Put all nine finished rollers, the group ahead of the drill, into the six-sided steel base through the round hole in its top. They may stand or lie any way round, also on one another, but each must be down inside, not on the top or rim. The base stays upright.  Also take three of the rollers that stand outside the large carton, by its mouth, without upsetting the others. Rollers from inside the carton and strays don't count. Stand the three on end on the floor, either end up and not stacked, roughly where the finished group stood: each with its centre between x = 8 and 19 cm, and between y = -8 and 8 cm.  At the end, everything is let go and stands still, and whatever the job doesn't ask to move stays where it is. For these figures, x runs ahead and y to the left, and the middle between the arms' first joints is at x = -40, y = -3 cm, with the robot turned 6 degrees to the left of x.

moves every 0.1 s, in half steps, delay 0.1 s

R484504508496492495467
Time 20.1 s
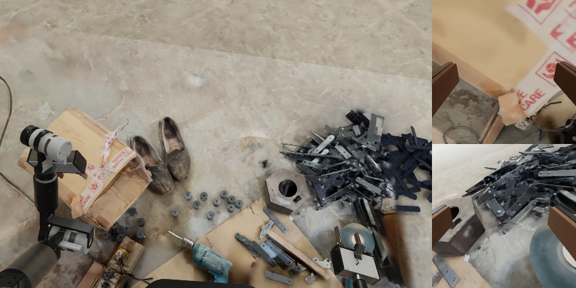C563 R620811320505537593593531483074e614791167 L385780353502600502600498497074e381774305

R467510513490484489468
R439514527483470480490
R415518537476456472500
R410518541475454470500
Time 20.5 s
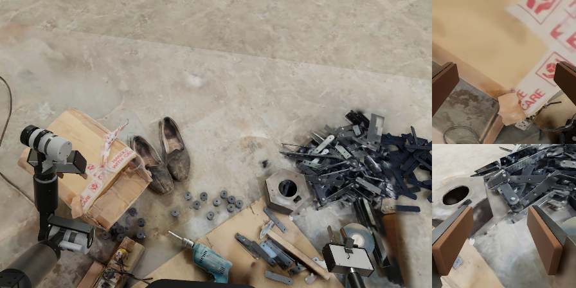C563 R609815324493548587598519498042e620795176 L385780353502600502600498497074e381774305

R409518543477454470500e533542635
R408516546477452470500
R408516546475452470500
R409516548475454470500
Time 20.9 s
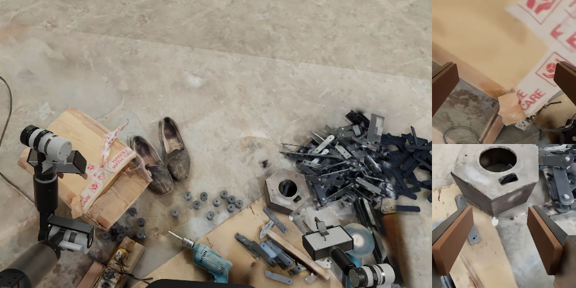C563 R588821332477569569595499533042e628803207 L385780353502600502600498497074e381774305

R407514549477454470500
R410514545475452470500
R413514542475452470500
R409516543478454472500
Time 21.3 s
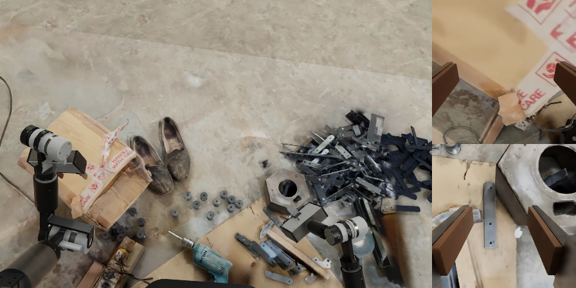C563 R569827341475587542574489566042e622802244 L385780353502600502600498497074e381774305

R409520543476458474500
R407522542476456472500
R405522543475452470500
R414518540476458474500
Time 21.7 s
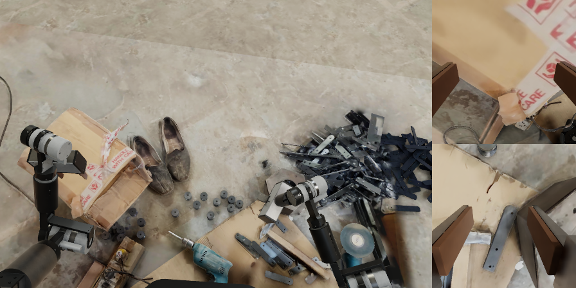C563 R549833349485598516544491590042e607792274 L385780353502600502600498497074e381774305

R425516534480464477500
R446512522486474484500
R465504514492484490500
R484502508496492495500
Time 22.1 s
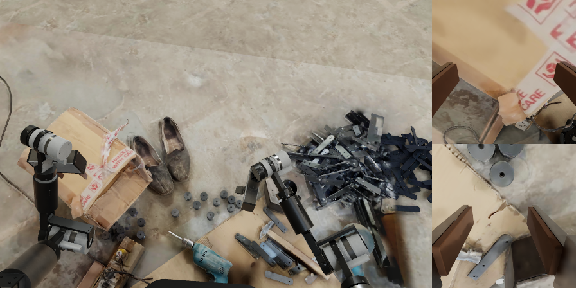C563 R535837355499600501520500598042e590778291 L385780353502600502600498497074e381774305

R496498501
hold
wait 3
R494514502
R490528501
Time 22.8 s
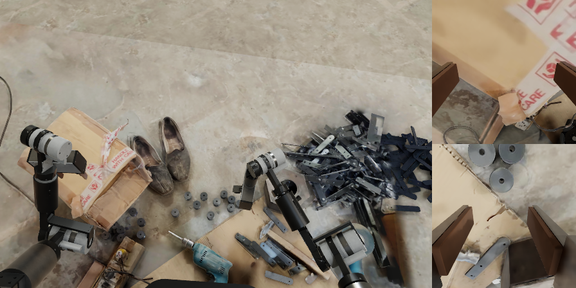C563 R534837356500600500518500598042e587775292 L385780353502600502600498497074e381774305

R484550501
R478570503
R485566499
R494556496
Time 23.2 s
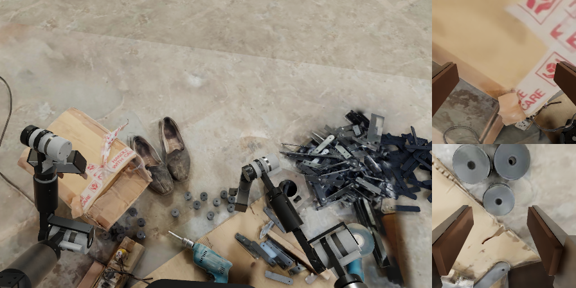C563 R530849357500600500518500598042e583775291 L385780353502600502600498497074e381774305

R497540499
R499528498
R499514498
hold
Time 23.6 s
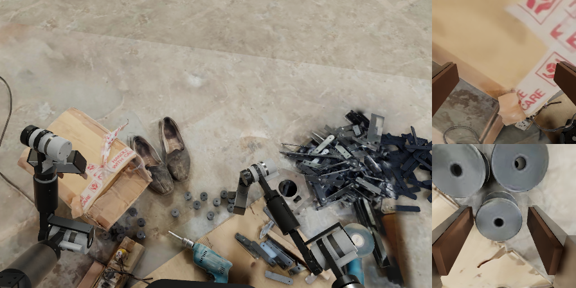C563 R530857357500600500518500598042e581776290 L385780353502600502600498497074e381774305

hold
hold
R500500500500500500479
R500500500500500500479
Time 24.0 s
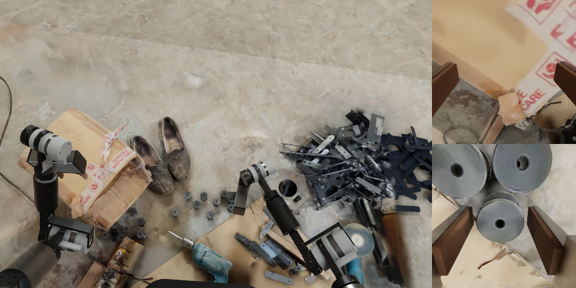C563 R530857357500600500518500598036e581776290 L385780353502600502600498497074e381774305

R500500500500500500491
R500500500500500500491
R500500500500500500491
R500482500
R500464500
R501434502
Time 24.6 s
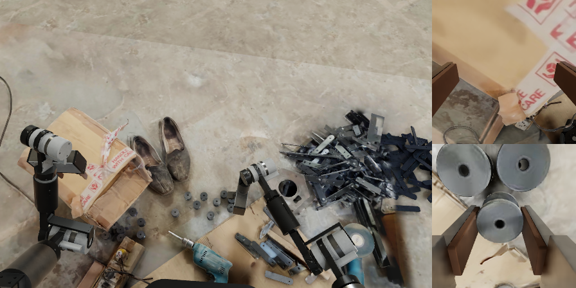C563 R530854356500600499518501598030e582776290 L385780353502600502600498497074e381774305

R501406502
R522408507
R542414513
R572446520504496524490
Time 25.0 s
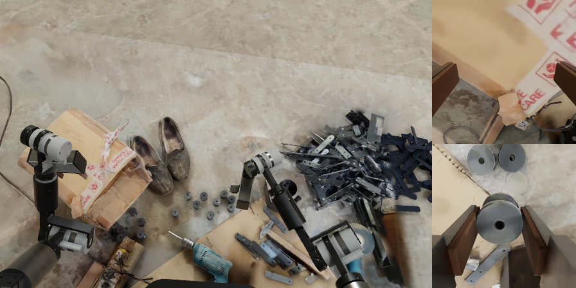C563 R533836357500600499518501598030e588775292 L385780353502600502600498497074e381774305

R598474526507490546490
R620496525505492545490
R623504526503494539490
R622504524504494537490
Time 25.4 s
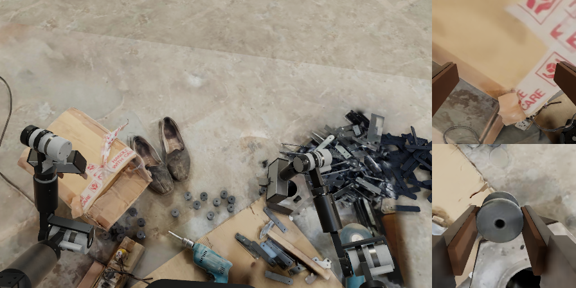C563 R554830362470595502510501599030e610781288 L385780353502600502600498497074e381774305

R620504523504494537490
R602504520502496531490
R584502518503496527490
R557502512502498518490
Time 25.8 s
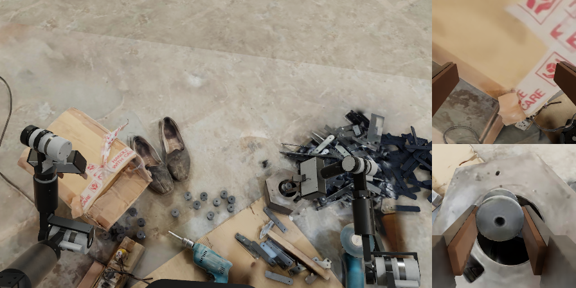C563 R577830367446584502505500600030e627782283 L385780353502600502600498497074e381774305

R536500507499500511490
R516500503
R505500503
hold
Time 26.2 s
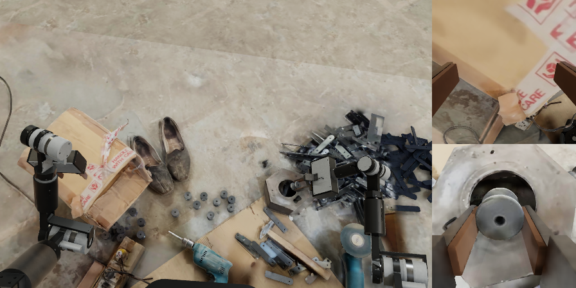C563 R584831368440580502504500600030e631781283 L385780353502600502600498497074e381774305

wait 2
R486512503
R472526503
R463540502
R460550501
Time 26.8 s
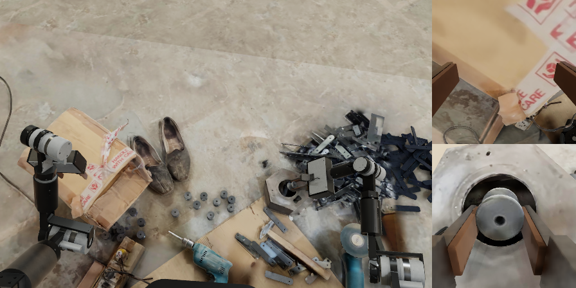C563 R580835369440580503504500600030e629781283 L385780353502600502600498497074e381774305

R462550500
R464550500
R470540500
R478530499
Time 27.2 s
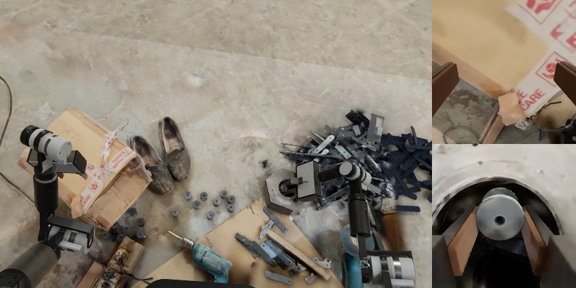C563 R572845370440580502504500600030e623783284 L385780353502600502600498497074e381774305

R489516498
R497504499
hold
hold
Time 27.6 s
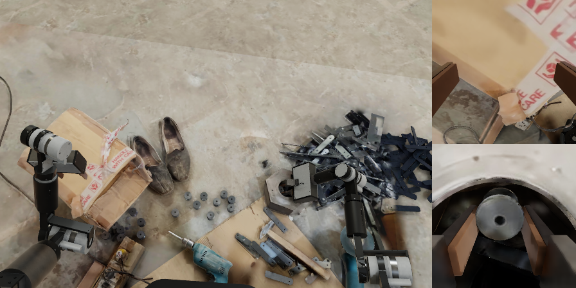C563 R570848369439580502504500600030e621783284 L385780353502600502600498497074e381774305

hold
R498500501502500499514
R498500501502500499507
R499500498
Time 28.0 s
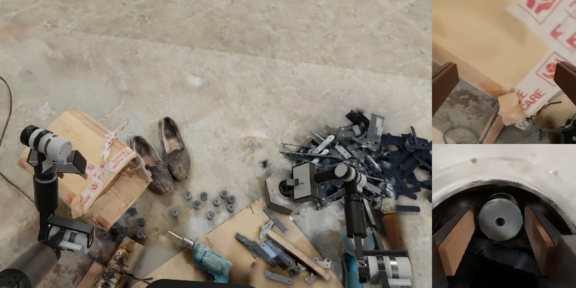C563 R570848370440580503504499600037e621783284 L385780353502600502600498497074e381774305

hold
hold
hold
hold
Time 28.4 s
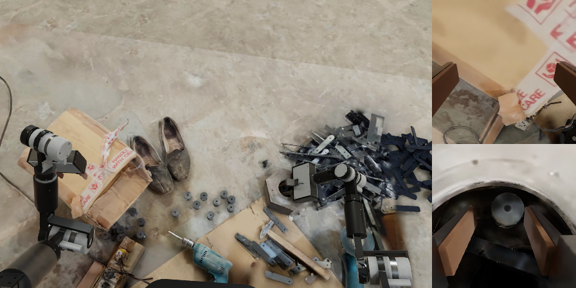C563 R570848370440580503504499600037e621783283 L385780353502600502600498497074e381774305

R512486498
R523470499
R540446499
R552426499
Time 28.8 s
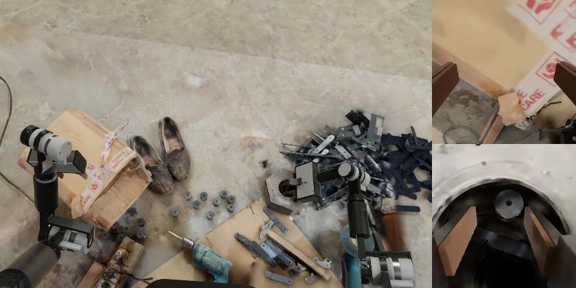C563 R573843369440580502504500600037e624783283 L385780353502600502600498497074e381774305

R544434500
R532446500
R499468498496512493500
R472486497492524488500
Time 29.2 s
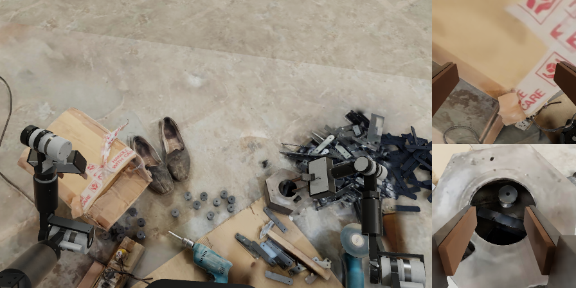C563 R581830369441580503506501600036e629782283 L385780353502600502600498497074e381774305

R434500491488538483500
R406510490483550476500
R394512485481550475500
R389510485481552475500
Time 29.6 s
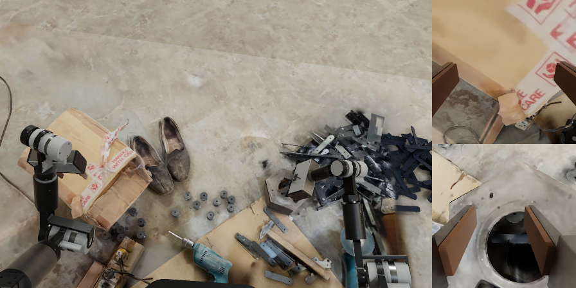C563 R566831367457590510539508591036e618786281 L385780353502600502600498497074e381774305

R394512487483552476500
R399516488483550476500
R394532485482548477500
R390546487482548477500
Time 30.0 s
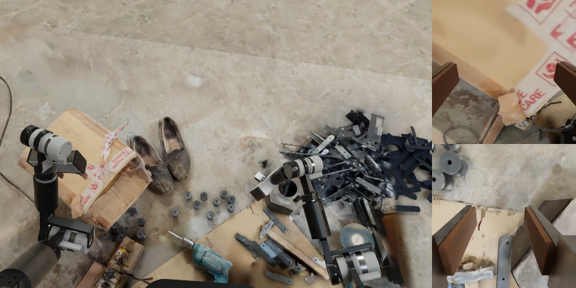C563 R544835364480598510575509565036e596783284 L385780353502600502600498497074e381774305

R403544488484542478500
R418538488487536481500
R444526491492526488500
R465514495496514493500
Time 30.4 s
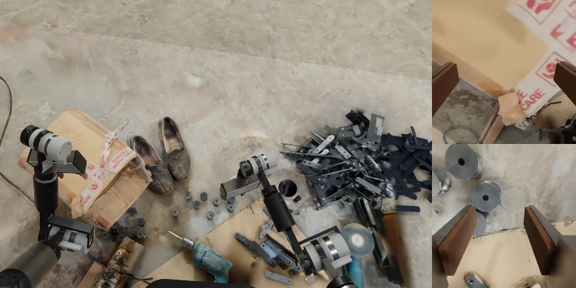C563 R525845361498600502593501538036e574773289 L385780353502600502600498497074e381774305

R483506499497506497500
R496498499
hold
hold
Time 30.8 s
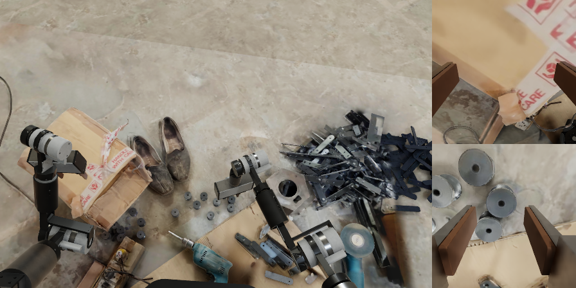C563 R521846361500600500594500534036e569769291 L385780353502600502600498497074e381774305

hold
R500514500500500500505
R501526502500500500505
R500534500
R500542500
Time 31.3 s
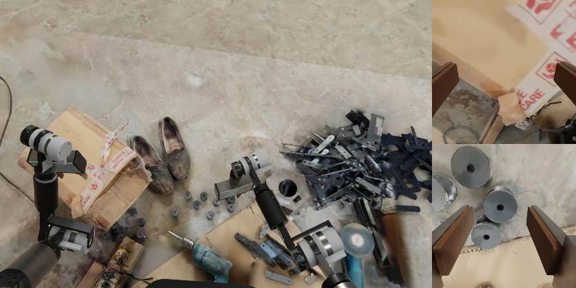C563 R522850361500600500594500534041e569768291 L385780353502600502600498497074e381774305

R500534500
R500522500
R500510500
hold
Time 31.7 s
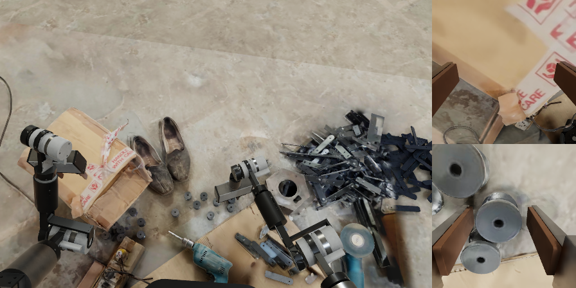C563 R522857361500600500594500534041e568767292 L385780353502600502600498497074e381774305

hold
hold
R500500500500500500479
R500500500500500500479
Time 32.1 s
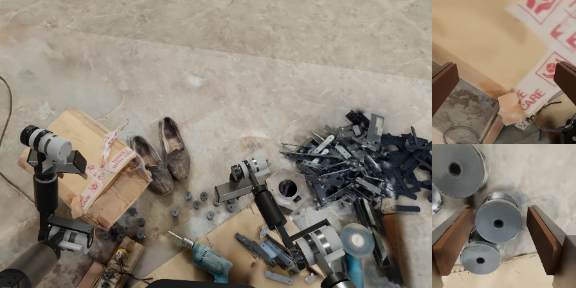C563 R522857361500600500594500534035e568767292 L385780353502600502600498497074e381774305

R500500500500500500491
R500500500500500500491
R500500500500500500491
R500484500
R500466500
R503436501
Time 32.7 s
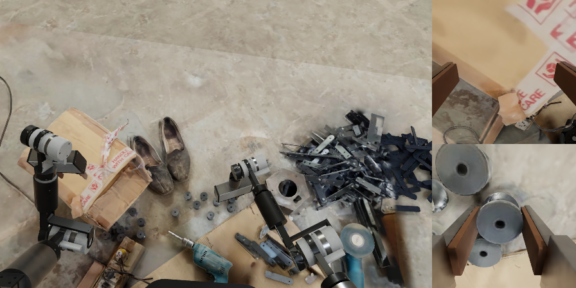C563 R522854361500600500594500534030e568768291 L385780353502600502600498497074e381774305

R504410501
R533422504510496505490
R561438507520492510490
R595462506525488513490
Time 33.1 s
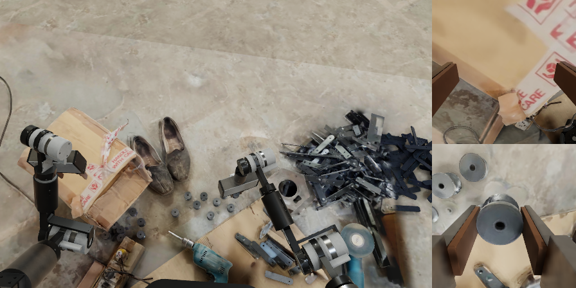C563 R526837362497600506593501536030e576774288 L385780353502600502600498497074e381774305

R615474508529486516490
R622484505531486517490e634572434
R624492504533484516490e635562425
R624500504530484515490
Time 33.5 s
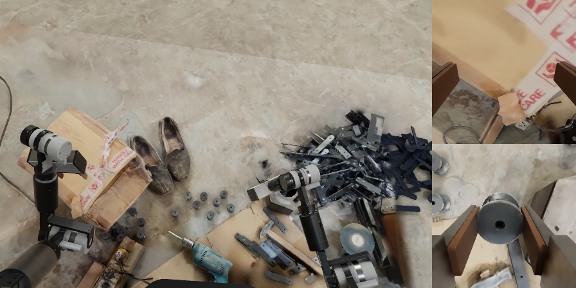C563 R550830364482594528588503548030e601791275 L385780353502600502600498497074e381774305

R622504505531486517490
R604506503526488514490
R589508500520490510490
R561504500513494506490
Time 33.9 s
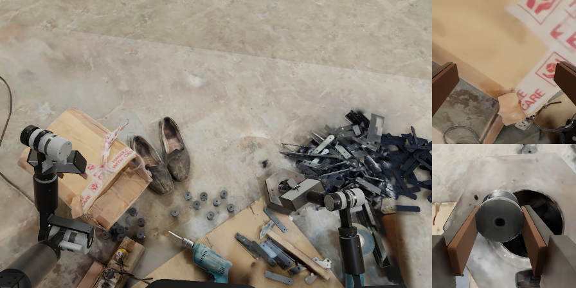C563 R573830365467583545581501558030e623798258 L385780353502600502600498497074e381774305

R539504497508498504490
R517502501
R504502499
hold
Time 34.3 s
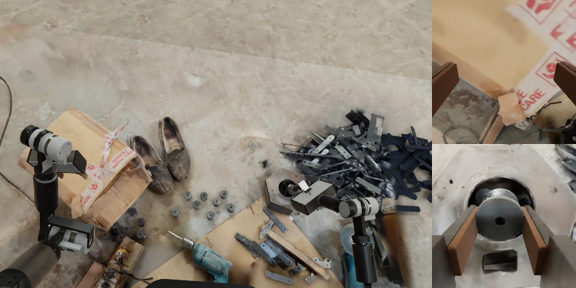C563 R580831365464579549580500560030e630799252 L385780353502600502600498497074e381774305

hold
R494516508
R489530516
R482542521
R477550527498498501490
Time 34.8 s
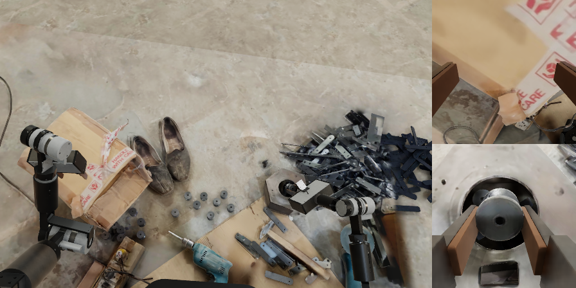C563 R579835368464579549580500560030e628799253 L385780353502600502600498497074e381774305

R477550527
R478548529
R482538521
R486528515
